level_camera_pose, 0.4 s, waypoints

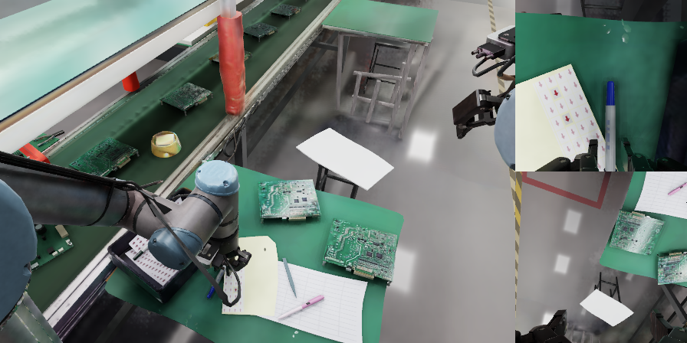R 367 335 432, 7 88 46, -99 1 12, 88. L -82 734 428, -3 100 1, -92 -3 39, 27. Camera 756, 0 70 72, 100 0 0
R592584358507588546401501512088 L480684357497600501408497539027

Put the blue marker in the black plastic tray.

L479684357497600500408497539000
